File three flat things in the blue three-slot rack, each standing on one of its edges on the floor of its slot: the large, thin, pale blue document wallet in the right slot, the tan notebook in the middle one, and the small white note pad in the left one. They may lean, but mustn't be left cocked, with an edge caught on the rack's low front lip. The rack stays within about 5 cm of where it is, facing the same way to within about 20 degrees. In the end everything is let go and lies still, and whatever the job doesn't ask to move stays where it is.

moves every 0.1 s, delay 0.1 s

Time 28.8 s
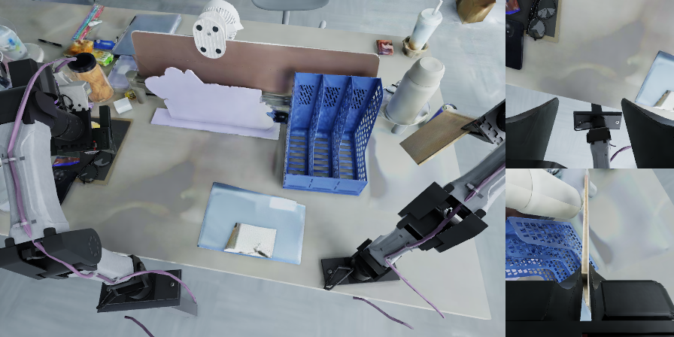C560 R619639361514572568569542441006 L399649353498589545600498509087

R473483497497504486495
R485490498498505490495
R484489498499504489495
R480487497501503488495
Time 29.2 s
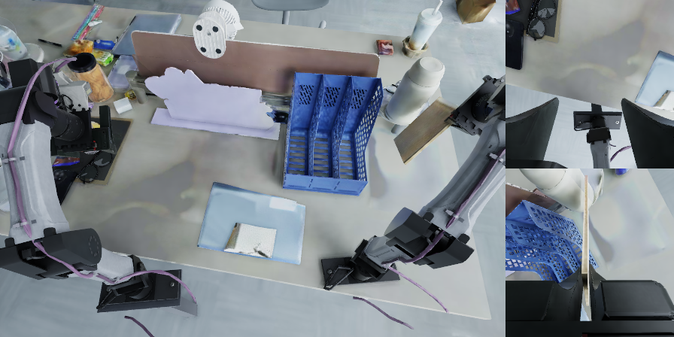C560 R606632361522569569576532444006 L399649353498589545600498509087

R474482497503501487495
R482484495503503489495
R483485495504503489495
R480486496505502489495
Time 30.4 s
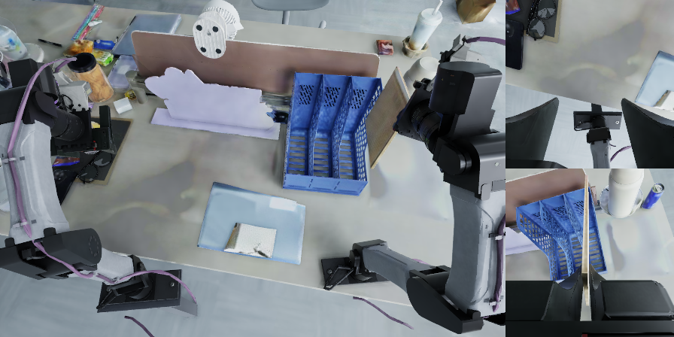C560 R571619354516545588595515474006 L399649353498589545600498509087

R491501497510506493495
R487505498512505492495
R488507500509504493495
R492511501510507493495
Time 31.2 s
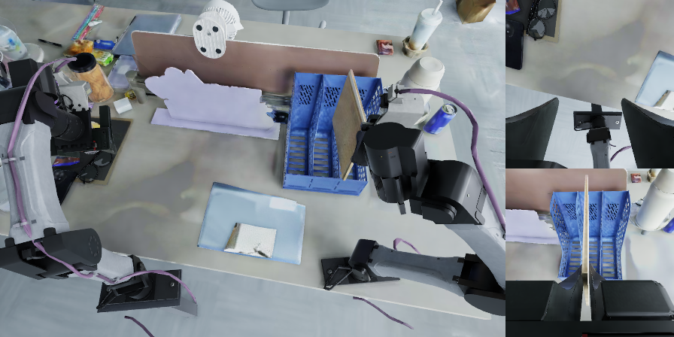C560 R551628349503527596600506495006 L399649353498589545600498509087

R500517504510508493495
R507517514506508492495
R510517525505508494495
R511516521502506492495
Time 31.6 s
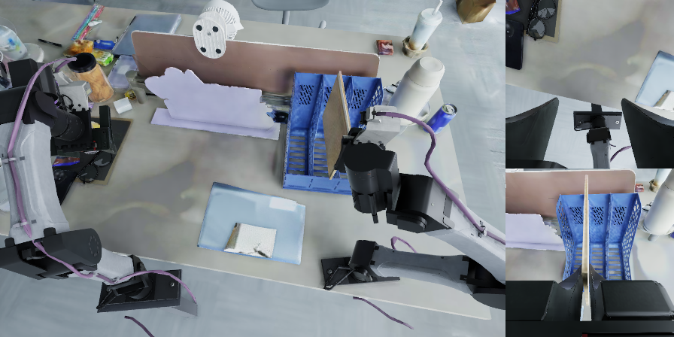C560 R547634352504517598600508494006 L399649353498589545600498509087

R509521524499502490495
R507519531499501493495
R508521534499501494495
R505528532498499494495
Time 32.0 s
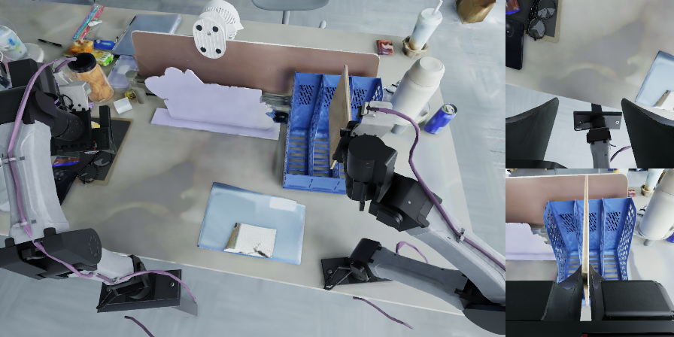C560 R550639361510514599599506489006 L399649353498589545600498509087

R503536531497498495495
R502532523497498495495
R501535515497498496495
R501537510
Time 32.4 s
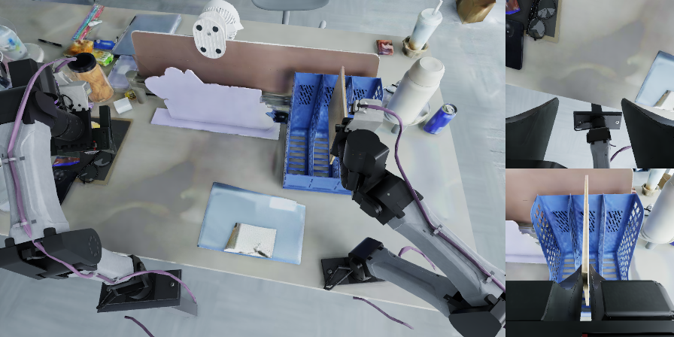C560 R551649370509515599600502491006 L399649353498589545600498509087

R504544506499501499495
R507545502
R507529500
R510528500500503502495
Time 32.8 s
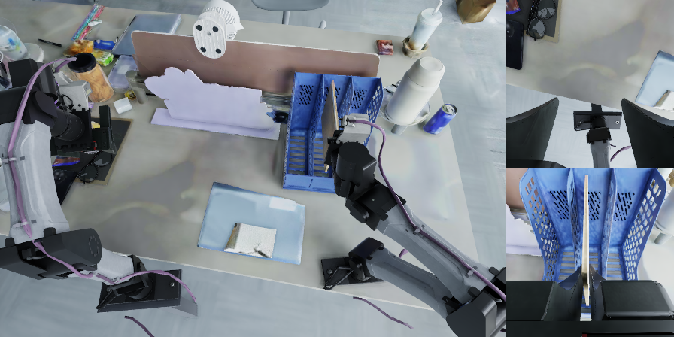C560 R550663371506516598600501493006 L399649353498589545600498509087

R513528501502503504495
R512527500501503503495
R511527500500503503495
R510522501501503505495
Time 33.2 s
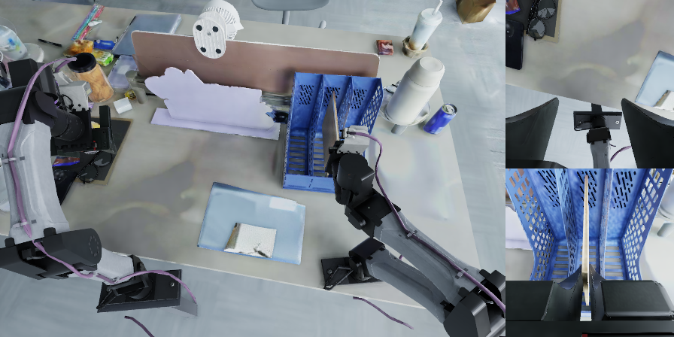C560 R553673371506516598600502493006 L399649353498589545600498509087

R511522500501503505495
R509518500501503504495
R508514500501502504495
R508511500501503504495
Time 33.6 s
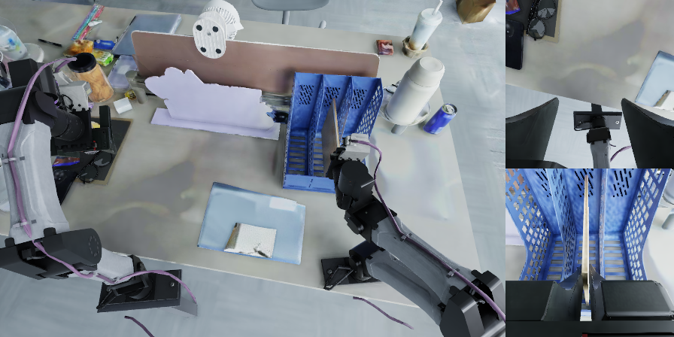C560 R555680371506517598600505493006 L399649353498589545600498509087

R507510500501503504495
R506508500502503503495
R507508501502503503495
R508507501501504502495
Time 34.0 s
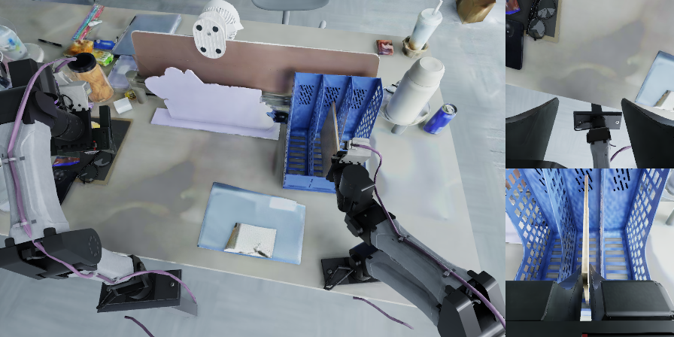C560 R556683371505516599600507494006 L399649353498589545600498509087

R508508500500504502495
R507508501500504502495
R506506501500504502495
R506504501500504502495
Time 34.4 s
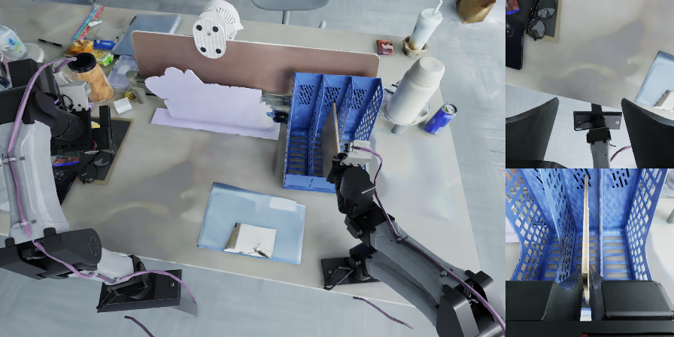C560 R556685370505516599599508494006 L399649353498589545600498509087

R506502501501503502495
R506502501501503502495
R506503501500504501495
R505503501500504501495
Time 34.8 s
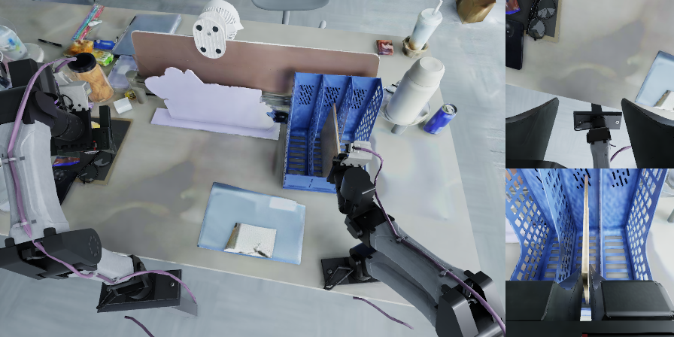C560 R556685370505516599599509494006 L399649353498589545600498509087

R506502501500504501495
R506501501500504501495
R506501501500504501495
R506502501500504501495
R506502501500504501495
R505502501500504501495
R505502501500504501495
R506502501500504501495
R507501501500504501495
R506502501500504501495
R505502501500504501495
R505502501500504501495
R506502501500504501495
R507501501500504501495
R506501501500504501495
R505502501500504501495
R505502501500504501495
R506502501500504501495
R507502501500504501495
R505501501500503501514 L510509501497498499492
R503501500500502501512 L520517502494496497492
R502501500500502500520 L528526501490493496484
R502501500500502500511 L530530501489490496488
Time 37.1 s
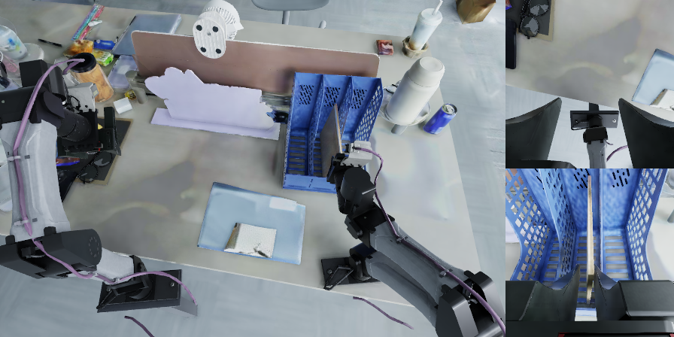C560 R556685370505515599599509494020 L403652353500591542600496509077

R504502500500502500506 L529530502489489497493
R503501498 L529532502488488497486
R503501495 L529533502488487497486
R503501493 L530534502488487498493
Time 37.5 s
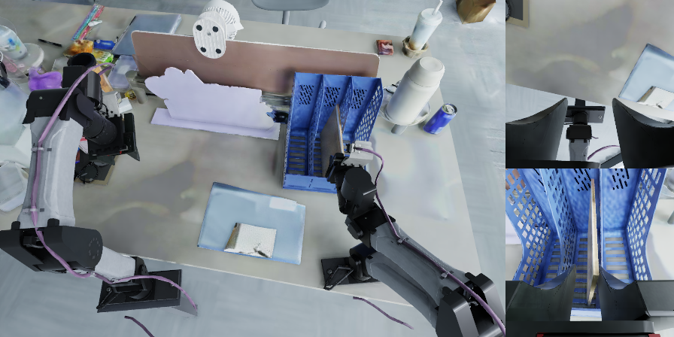C560 R556684370504514599599510494028 L414660353502595532599493515058

R502503495 L520525502491489499500
R502501490498503500500 L521525501492489499487
R502499484498504500500 L524527501492488499487
R502494481500505501500 L531532500489489499493
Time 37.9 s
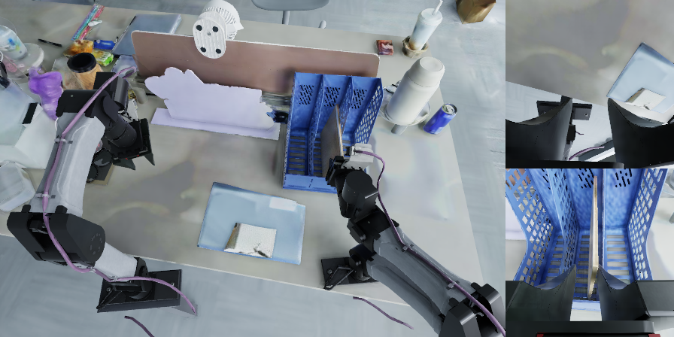C560 R555684367501516599600508497028 L423668354503597524597491524045

R505490488502506502500 L522526500490490499500
R504492487500507503500 L521527500491490500489
R501496483497506503500 L525528499491489499489
R498491480498505504500 L532532498489489499494
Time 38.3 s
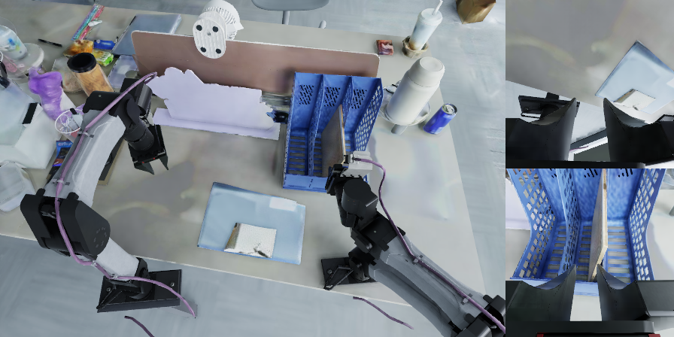C560 R554685360500520598600507499028 L431676355503599516594492532034

R502486488501507506500 L523527498490491499500
R498489489499508506506 L524526497491490499494
R493495487494507505506 L527527497491489498494
R488498485492506506500 L534532496489489498500
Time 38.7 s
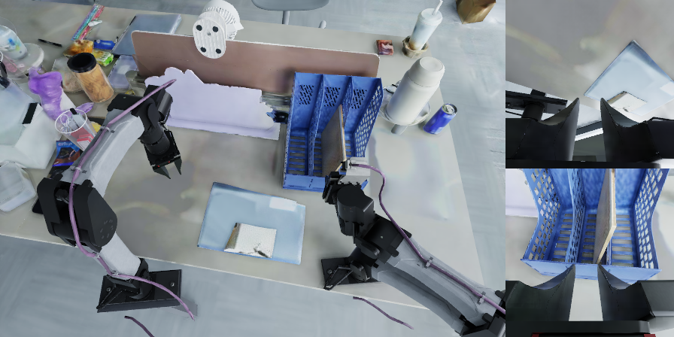C560 R550686353497527596600507501031 L439683355503600508591494540027

R493495492496508506500 L525527495490491499500
R488494495496508507506 L526527494490490498500
R482495494494508505506 L529528495490490498500
R474498493491507504500 L534533494488489498500
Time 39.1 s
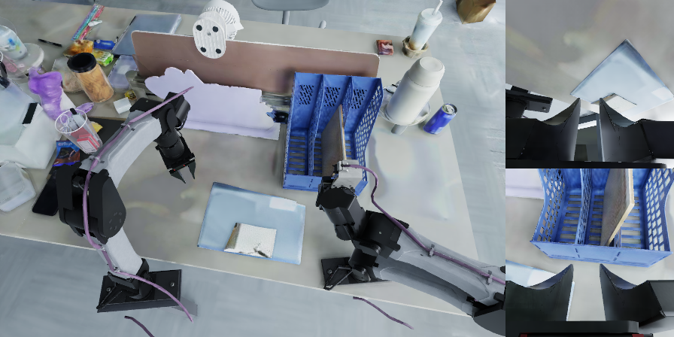C560 R545688348496538592600507501037 L447691355505600500588495547026

R481495498496508505500 L526527493489491498500
R476495500496509507506 L523527493490491498500
R471497500493508506505 L524528495491491498500
R463500500491507504500 L527534493490491499500
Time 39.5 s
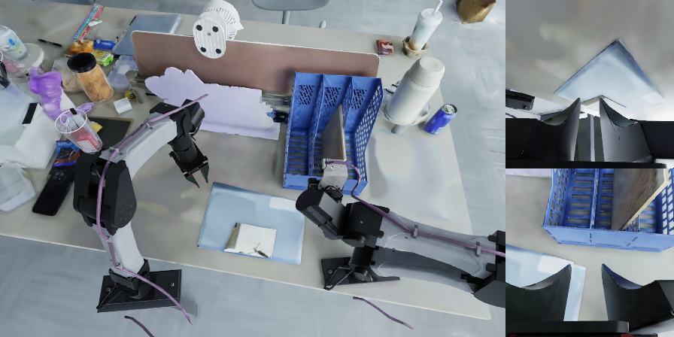C560 R538690344498550586600506499042 L456699355508599493584497554026

R460506500489508505500 L522536491490493500500
R457509500488508505500 L516535491492493500500
R457511500488508506500 L512533492493494500500
R456512500487508505505 L508530492494496500500
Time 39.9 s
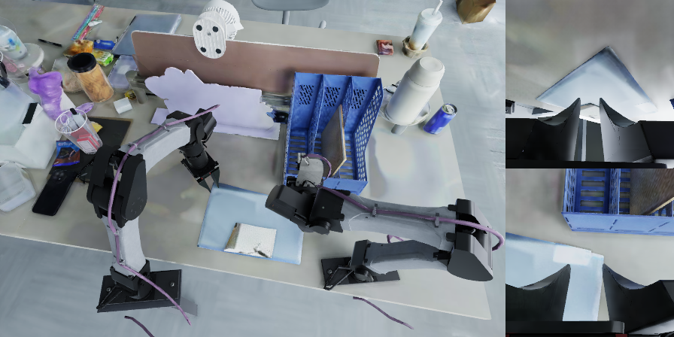C560 R525694342503564577600503494043 L462709355510599488581498559026

R457514499486508504505 L505528492494497501500
R456516499486507504500 L502526492495498501500
R456517497487507503500 L501522492496499501500
R457518496486506502500 L500520492496499501500
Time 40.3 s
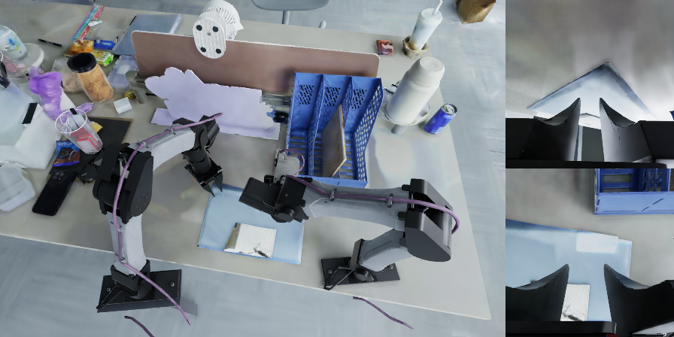C560 R511699340505577564599503487048 L464716355511599487579499561026

R459518495487506501500 L501517492496499501500
R463523494489505501500 L501516492496499501500
R469525494491505501500 L500515492496500501500
R477523495494504500500 L501513493496500501500
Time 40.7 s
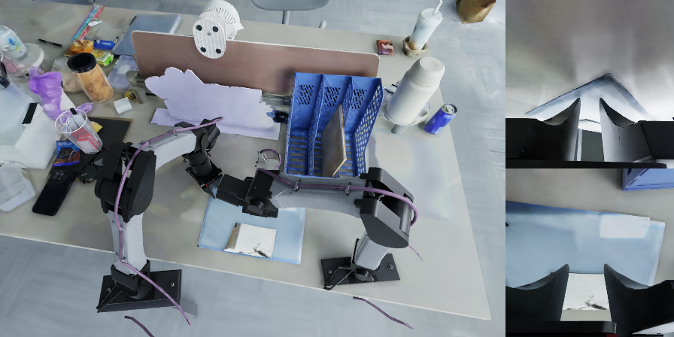C560 R499705337507586551599501483048 L464719355511598487579499562026

R485522497497503499500 L500513493496500501500
R490521500 L500513493496500501500
R494521501 L500513492496500501500
R497518503502502498500 L500514492496500502500
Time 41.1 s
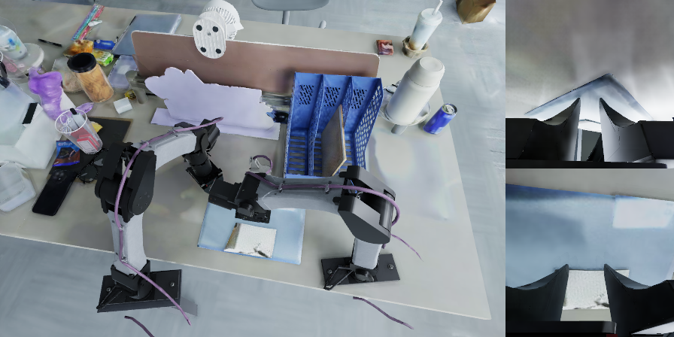C560 R495711335508589545598501482048 L464719355512598487579499562026

R502519502502502497500 L500514492496500502500
R505520502502502496500 L499513493496500502500
R507521502502502495500 L499513493496500502500
R507520502502501495500 L500513493496500502500
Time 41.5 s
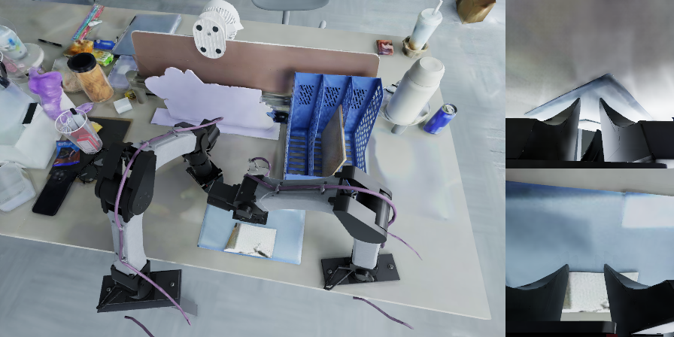C560 R493714335506589544598503481048 L464719355512598487579499562026

R507519502502501495500 L500513493496500502500
R507519502502501495500 L499513493496500502500
R507518502502501494500 L500513493496500502500
R507517502502501494500 L499513493496500502500
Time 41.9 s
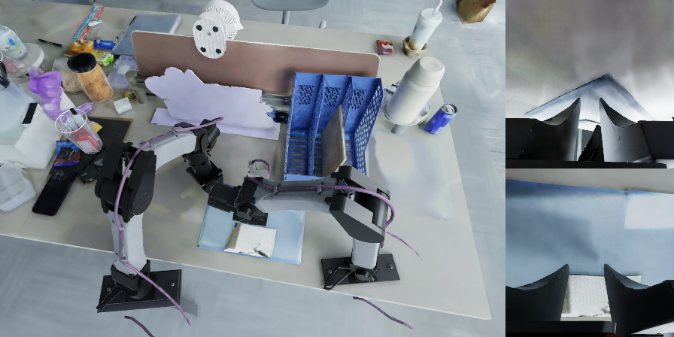C560 R493716335506590544598503481048 L464719355512598487579499562026

R507515502502501495500 L500513493496500502500
R507513502502501495500 L500514493496500502500
R507512502502501495500 L499514493496500502500
R507512502503501495500 L499513492496500502500
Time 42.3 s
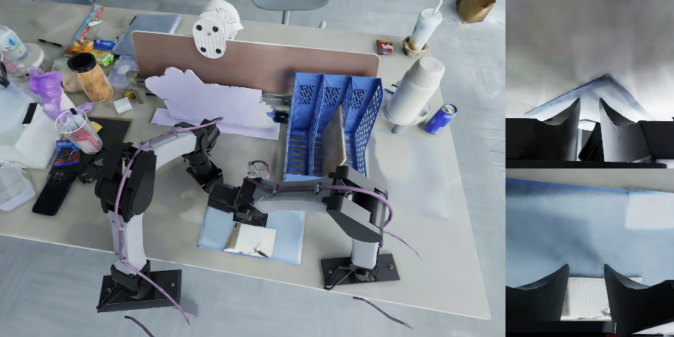C560 R493717334506590544598503481048 L464719355512598487579499562026

R507512502503501495500 L499513492496500502500
R507512503503501495500 L500513493496500502500
R507511503503501495500 L500513493496500502500
R507511504503502495500 L499513493496500502500
R507511504503501495500 L499513493496500502500
R507511504503501495500 L500513493496500502500
R507511503503501495500 L500513493496500502500
R507511503503501495500 L499513493496500502500
R507511504503501495500 L499513493496500502500
R507511503503501495500 L499514492496500502500
R507511503503501495500 L499513493496500502500
R507511504503501495500 L500513492496500502500
R507511504503501495500 L500513493496500502500
R507511503503501495500 L499513493496500502500
R507511503503501495500 L499514493496500502500
R507511504503501495500 L499514493496500502500
R507511503503501495500 L500513493496500502500
R507511504503501495500 L500513492496500502500
R507511503503501495500 L500513493496500502500
R507511503503501495500 L499513493496500502500
R507511504503501495500 L499513493496500502500
R506513503503501495500 L500513492496500502500
R505515503503501495500 L500513493496500502500
R504518501503501495500 L499513493496500502500
R504519499503501495500 L499513493496500502500
R504517495503501495500 L499513493496500502500
R504517491503501495500 L499513492496500502500
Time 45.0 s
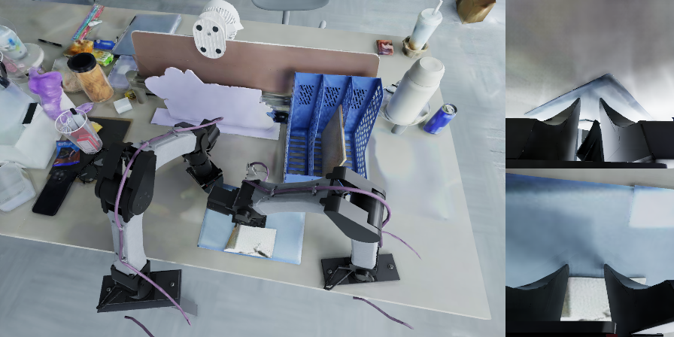C560 R492718334505589545598503482048 L464719355512598487579499562026

R502516486502498495500 L500513493496500502500
R501515484501496494500 L500513493496500502500
R500514481501493494500 L499513493496500502500
R498512480501490495500 L499513492496500502500
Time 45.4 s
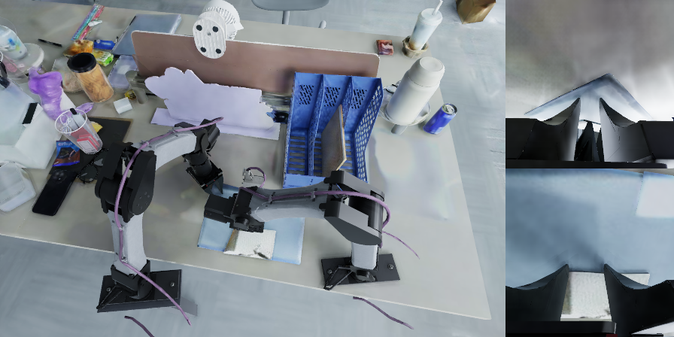C560 R490718330503588546599504486048 L464719355512598487579499562026

R498511479501488495500 L500513493496500502500
R498509479501487495500 L499513493496500502500
R499508478500486495500 L500514493496500502500
R499506477500485496500 L500513493496500502500
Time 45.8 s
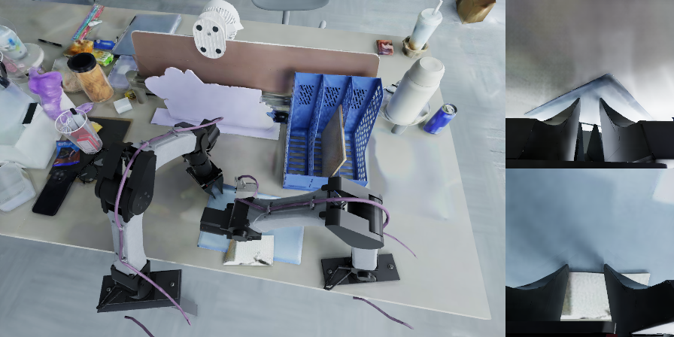C560 R487718323499588548600502499048 L464719355512598487579499562026

R500506477500485497500 L499513493496500502500
R500505476500485497500 L499513493496500502500
R501505478500485497500 L499513493496500502500
R502505481501486497500 L499513493496500502500
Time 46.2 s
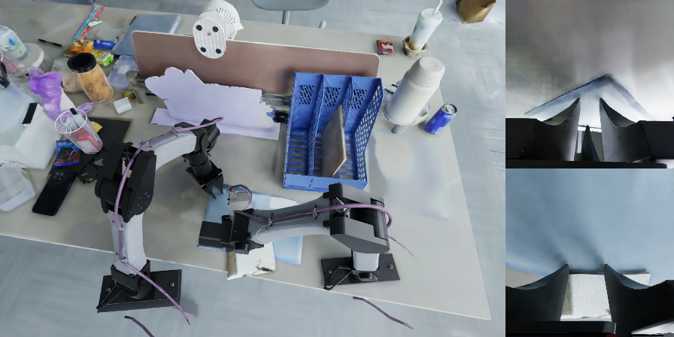C560 R485718316492588546599502514048 L464719355512598487579499562026

R503504485501489497500 L499514493496500502500
R504504488501491497500 L499513493497500502500
R504504490502493498500 L499513493497500502500
R504504491502493498500 L499513492496500502500
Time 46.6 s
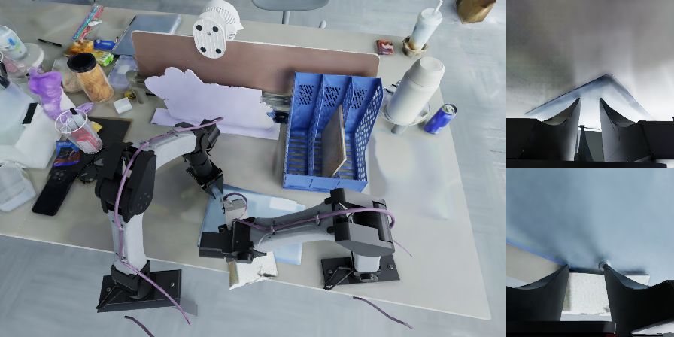C560 R485718311487589544597501526048 L464719355512598487579499562026

R504504491502493498500 L499513493496500502500
R504504495502495498500 L499513493497500502500
R504504495502495498500 L499513493497500502500
R504504495502496499500 L499513493496500502500
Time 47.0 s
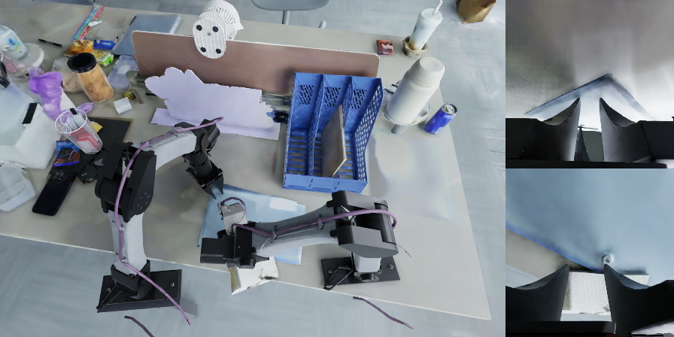C560 R485718308485589543595501532048 L464719355512598487579499562026

R504504496502497499500 L499513493496500502500
R505504499502498498500 L499513493497500502500
R505504501502499498500 L499513493497500502500
R504504501 L499513493497500502500
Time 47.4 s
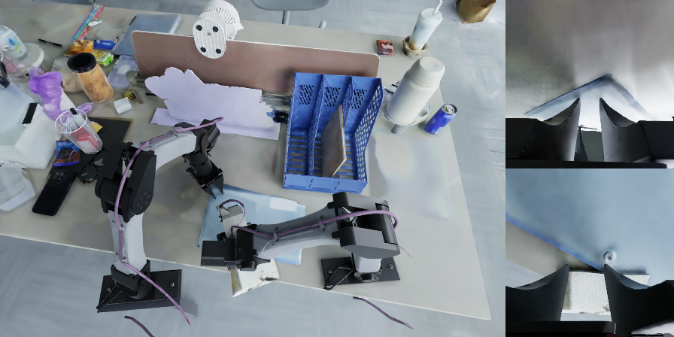C560 R485718306483589543594501535048 L464719355512598486579499562026

R504504501 L499513493497500502500
R504504501 L499513493497500502500
R504504501 L499513493496500502500
R505504501 L499513493497500502500
R504504502 L499513493497500502500
R504504502 L499513493497500502500
R504504502 L499513493497500502500
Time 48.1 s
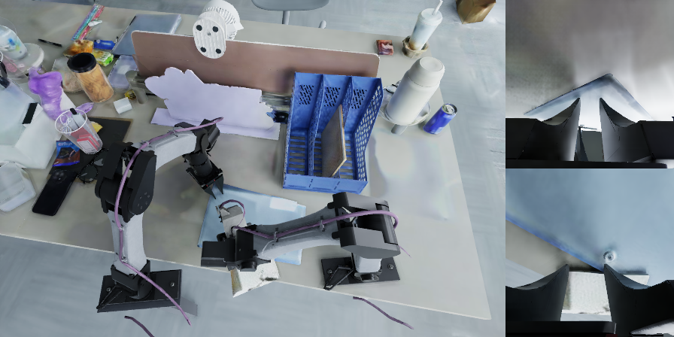C560 R485718306483589543594501535048 L464719355512598486579499562026

R504504502 L499513493496500502500
R504504502 L499513493497500502500
R504504502 L499513493497500502500
R504504502 L499513493497500502500
R504504502 L499513493497500502500
R504504502 L499513493497500502500
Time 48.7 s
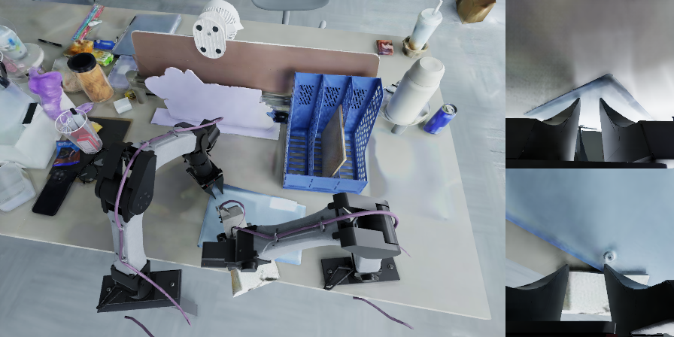C560 R485718306483588543594501535048 L464719355512598486579499562026

R503501504 L499513493497500502500
R501499506 L499513493497500502500
R499491509 L499513493497500502500
R496483511 L499513493496500502500
R491470510501500500500 L499513493497500502500
R484458510502499503500 L499513493497500502500
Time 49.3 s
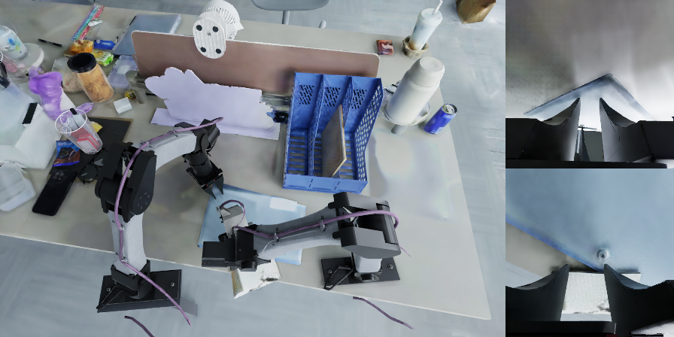C560 R487717307487589543593496537048 L464719355512598486579499562026

R485456504505496502500 L499513493497500502500
R488458498507493500500 L499513493497500502500
R491465490510489497500 L499513493496500502500
R492472483512485495500 L499513493497500502500
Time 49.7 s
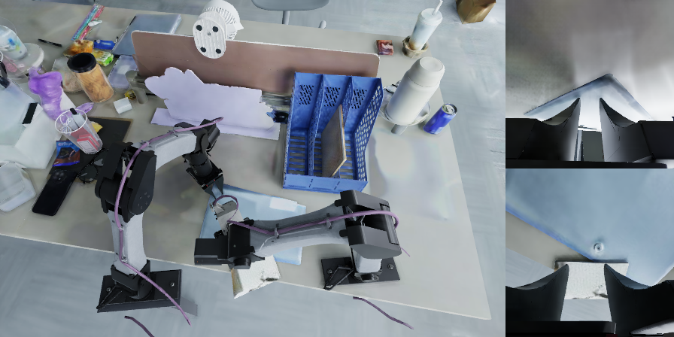C560 R487708306490589545590490541048 L464719355512598486579499562026

R493479480514484494506 L499513493497500502500
R494484481515483492506 L499513493497500502500
R495489482515483491508 L499513493497500502500
R496492483515483490505 L499513493497500502500
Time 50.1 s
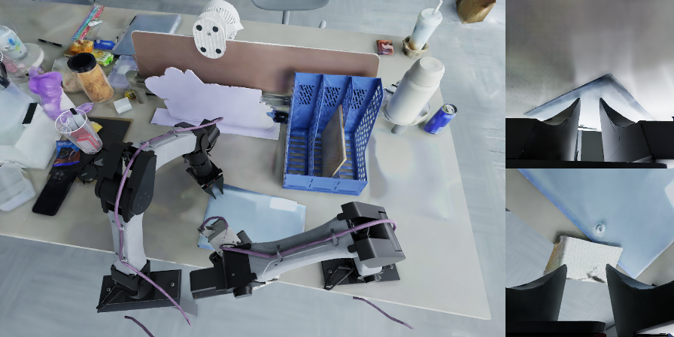C560 R489703297488584552579476557054 L464719355512598486579499562026

R495493483515483490506 L499513493497500502500
R494493482516483490500 L499513493497500502500
R493495482516483490506 L499513493497500502500
R492496482515483491505 L499513493497500502500
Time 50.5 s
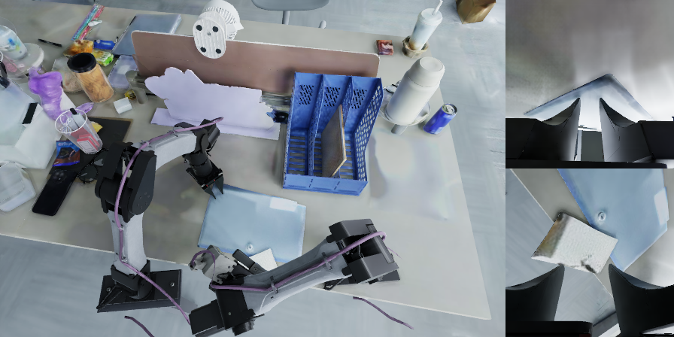C560 R492703289489578561561456566062 L464719355512598486579499562026

R491498482515483491506 L499513493497500502500
R491499482515482491500 L499513493497500502500
R490503482516482490505 L499513493497500502500
R490505483516483490500 L499513493497500502500
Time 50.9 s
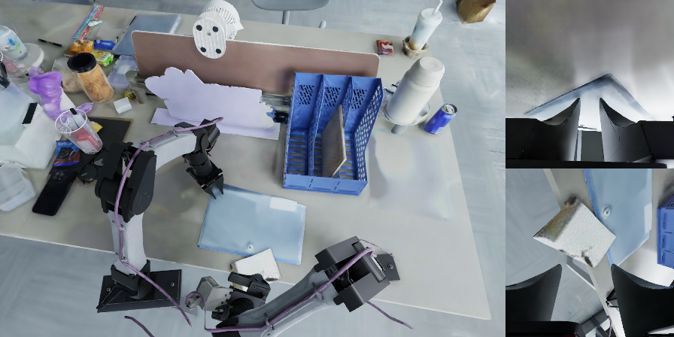C560 R493704282486571569540440569069 L464719355512598486579498562026

R489508483516483490500 L499513493497500502500
R488510483516483490500 L499513493497500502500
R487513484516483490500 L499513493497500502500
R487516484517483490500 L499513493497500502500
